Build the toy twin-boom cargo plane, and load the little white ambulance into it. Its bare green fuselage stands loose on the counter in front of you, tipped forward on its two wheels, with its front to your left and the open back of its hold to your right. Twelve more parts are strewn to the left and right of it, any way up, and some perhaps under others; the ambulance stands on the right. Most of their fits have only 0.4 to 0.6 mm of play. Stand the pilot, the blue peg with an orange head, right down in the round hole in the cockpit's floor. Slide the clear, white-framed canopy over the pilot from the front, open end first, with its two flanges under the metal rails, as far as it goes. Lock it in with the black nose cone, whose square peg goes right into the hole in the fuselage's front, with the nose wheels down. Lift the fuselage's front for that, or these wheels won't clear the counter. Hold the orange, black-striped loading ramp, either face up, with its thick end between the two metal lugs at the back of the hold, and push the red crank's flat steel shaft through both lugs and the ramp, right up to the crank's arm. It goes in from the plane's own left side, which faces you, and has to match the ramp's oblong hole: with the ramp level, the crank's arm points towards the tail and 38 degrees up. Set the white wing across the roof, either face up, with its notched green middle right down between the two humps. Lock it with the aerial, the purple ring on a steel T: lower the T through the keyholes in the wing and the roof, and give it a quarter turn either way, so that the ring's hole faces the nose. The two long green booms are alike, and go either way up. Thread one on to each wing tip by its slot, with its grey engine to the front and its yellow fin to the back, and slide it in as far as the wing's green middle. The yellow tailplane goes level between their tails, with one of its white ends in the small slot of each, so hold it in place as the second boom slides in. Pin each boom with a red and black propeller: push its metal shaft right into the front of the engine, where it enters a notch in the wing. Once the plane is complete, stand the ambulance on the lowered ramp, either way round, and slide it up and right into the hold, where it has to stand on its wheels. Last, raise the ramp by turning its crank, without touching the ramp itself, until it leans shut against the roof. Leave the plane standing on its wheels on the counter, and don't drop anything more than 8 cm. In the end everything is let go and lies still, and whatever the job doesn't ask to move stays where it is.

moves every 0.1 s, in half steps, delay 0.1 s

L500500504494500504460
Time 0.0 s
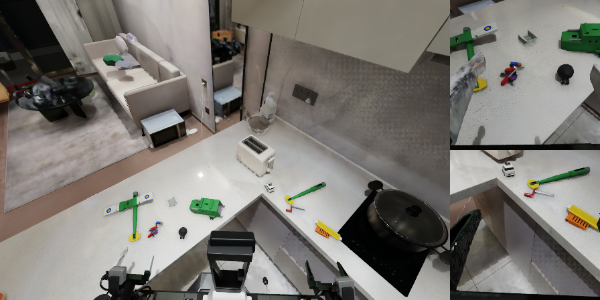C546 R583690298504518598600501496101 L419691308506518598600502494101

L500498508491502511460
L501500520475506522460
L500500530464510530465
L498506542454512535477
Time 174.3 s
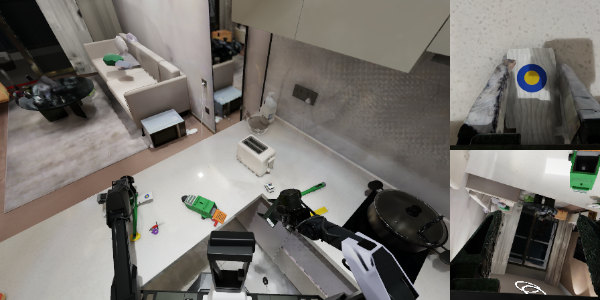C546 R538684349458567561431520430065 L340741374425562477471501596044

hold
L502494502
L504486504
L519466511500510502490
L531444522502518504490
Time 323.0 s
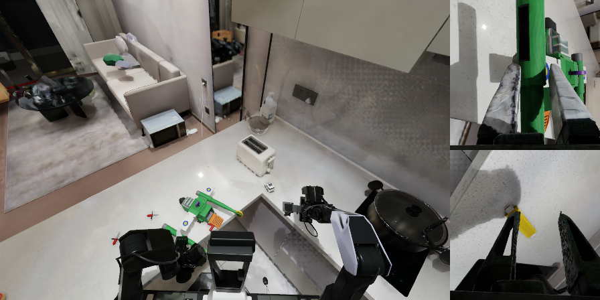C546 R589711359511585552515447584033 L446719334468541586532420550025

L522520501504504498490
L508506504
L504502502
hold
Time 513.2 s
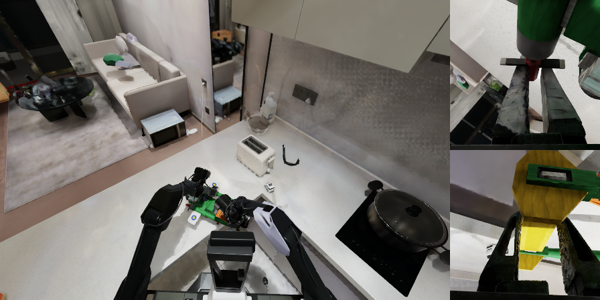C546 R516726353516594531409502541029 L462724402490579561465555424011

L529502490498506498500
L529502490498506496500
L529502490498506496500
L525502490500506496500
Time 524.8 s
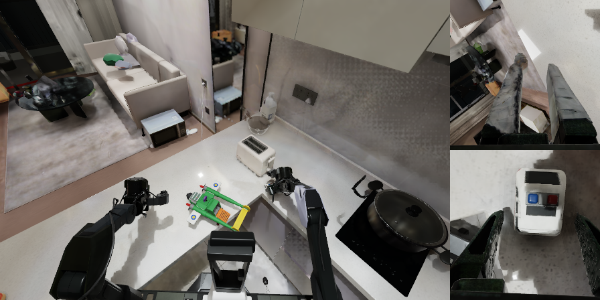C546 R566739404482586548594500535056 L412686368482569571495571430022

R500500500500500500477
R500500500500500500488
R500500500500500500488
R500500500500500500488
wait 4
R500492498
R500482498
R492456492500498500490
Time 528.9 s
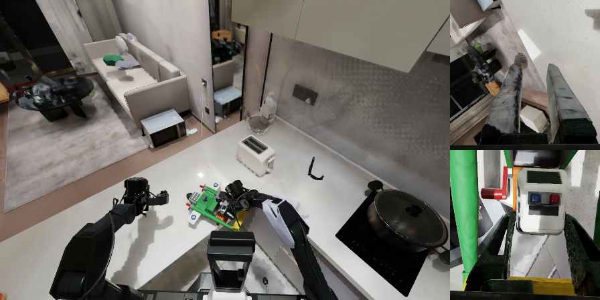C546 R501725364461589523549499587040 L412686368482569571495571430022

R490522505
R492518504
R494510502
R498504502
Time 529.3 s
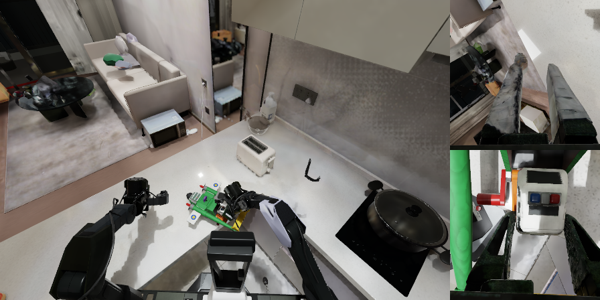C546 R499729364462589523549499587040 L412686368482569571495571430022

hold
hold
hold
R500504502500500502509
R502510502
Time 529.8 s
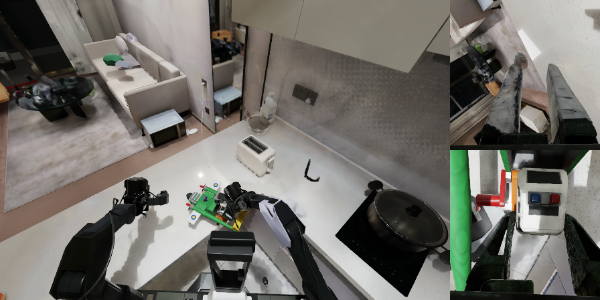C546 R499729364461589523549499587040 L412686368482569571495571430022

R502518502
R500526498
R498528500
R498528500
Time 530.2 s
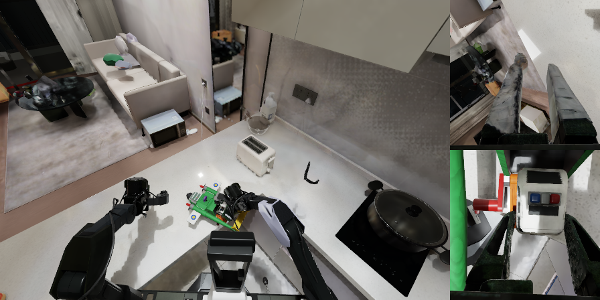C546 R498731365461589524549498587041 L412686368482569571495571430022

R502526498
R504524498
R506520498
R506522498
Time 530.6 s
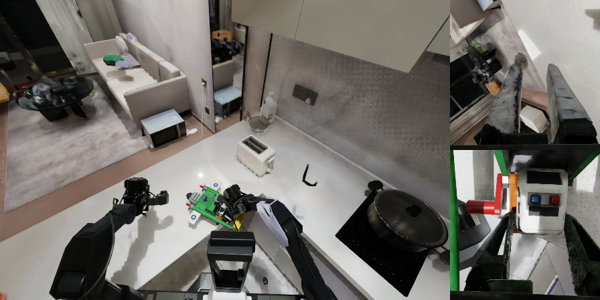C546 R498735365460589524549499587041 L412686368482569571495571430022

R506522498
R504522496
R504520496
R504514498
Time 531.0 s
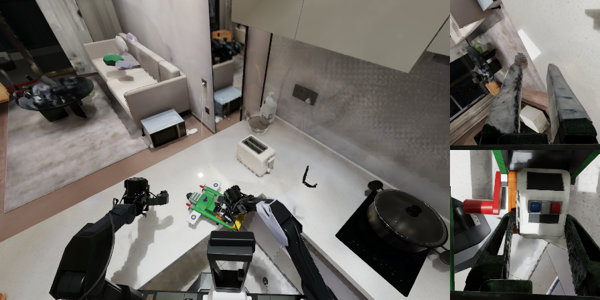C546 R498736365460588524549499587041 L412686368482569571495571430022

R504512498
R504510498
R502508498
R502506498
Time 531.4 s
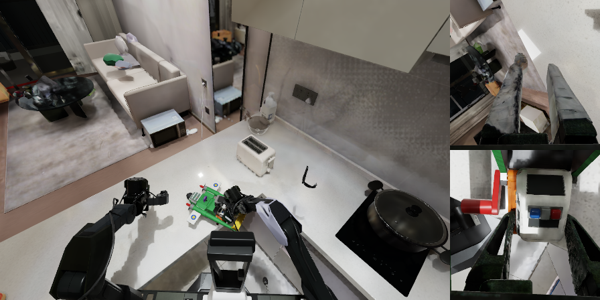C546 R498737365460589524549499587041 L412686368482569571495571430022

R502504498
R502504498
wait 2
R498500500
R494498500
R486496505
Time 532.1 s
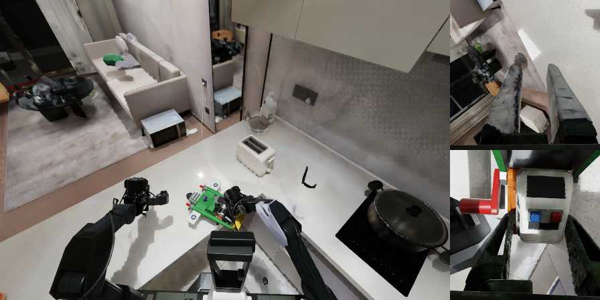C546 R498738365460589523549499587041 L412686368482569571495571430022

R482494507
R479492511500500498500
R475490514
R471490514
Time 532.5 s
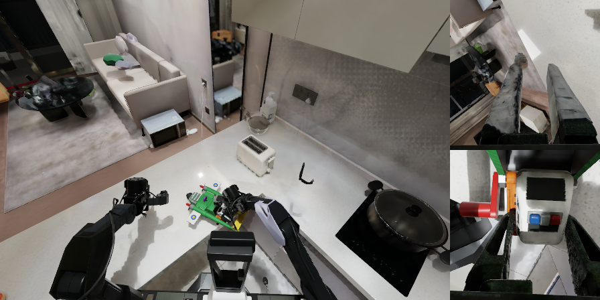C546 R497737366462590522549499587041 L412686368482569571495571430022

R477490509500500500500
R477490509
R475490510500500500500
R475490510
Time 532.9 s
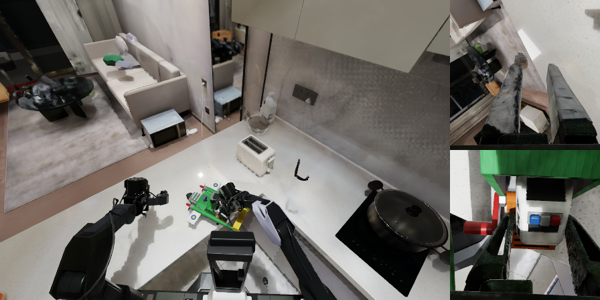C546 R494736368463590522549499587041 L412686368482569571495571430022

R475492510
R479496509
R482496507
R490496505
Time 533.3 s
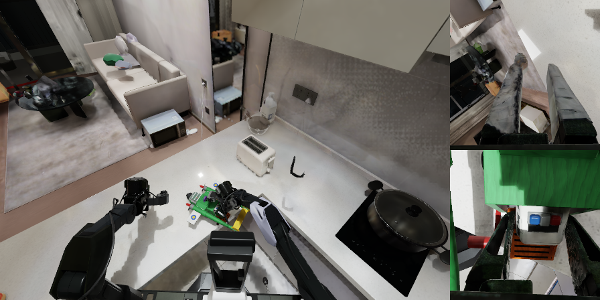C546 R491735370463590521549499587041 L412686368482569571495571430022

R492496500
R494496498
R494496498
R494496500
R494494500
R494496498
R496496498
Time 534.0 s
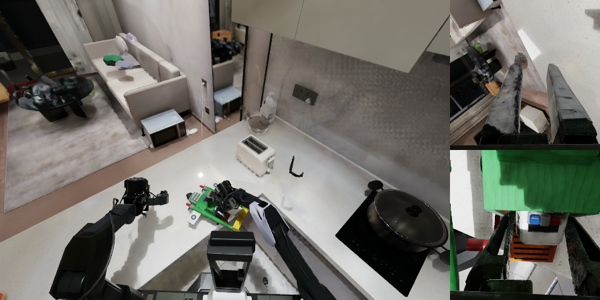C546 R490735370463590522549499587041 L412686368482569571495571430022

R496498500
R496498500
R496498500
R496498500
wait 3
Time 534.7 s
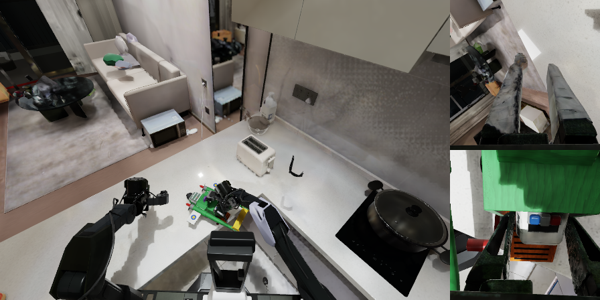C546 R490735370464591522550499587041 L412686368482569571495571430022

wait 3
R498498500500498500500
R496498500
R494498500
R492498500
R492500500
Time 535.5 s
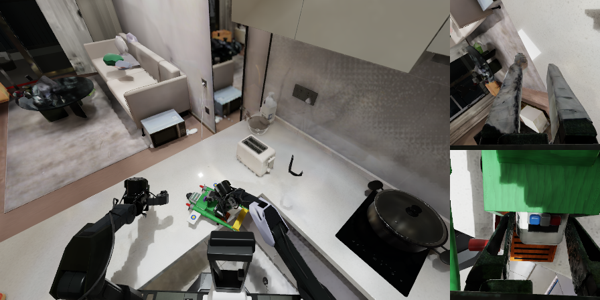C546 R490735370464591521550499587041 L412686368482569571495571430022

R492500500
R494500500
R496500500
hold
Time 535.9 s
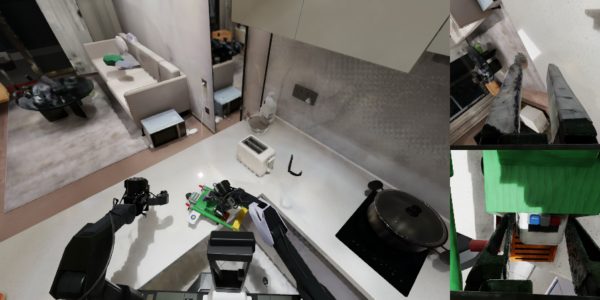C546 R489735370464591522550499587041 L412686368482569571495571430022

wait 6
R498498498
hold
R498496498
R498496498
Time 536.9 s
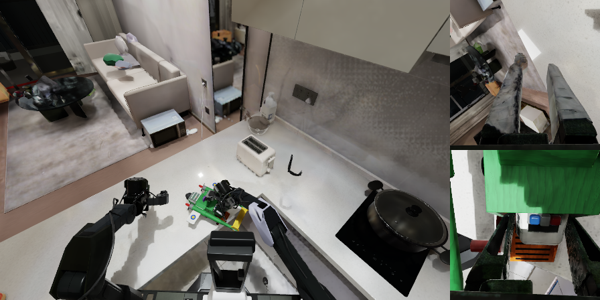C546 R489735370464591522549499587041 L412686368482569571495571430022

hold
hold
hold
hold
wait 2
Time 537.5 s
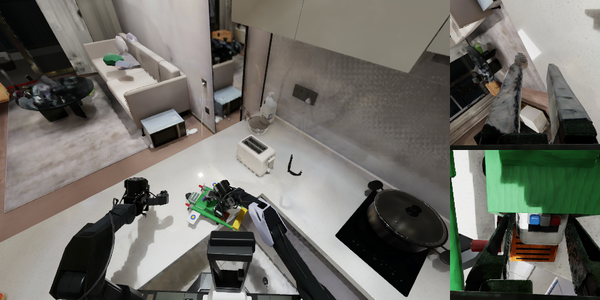C546 R488734370463590521549499587041 L412686368482569571495571430022

R508500502
R508500504
R508502504
R508502502
R508502502
R506500504
R506500504
R506502504
R506502502
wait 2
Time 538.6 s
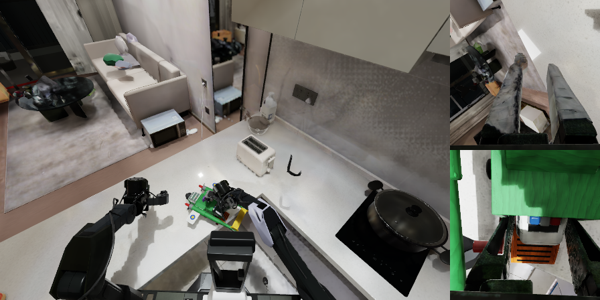C546 R488734370463590521548499588041 L412686368482569571495571430022

hold
hold
R500500502500502500514
R500500502500502500509
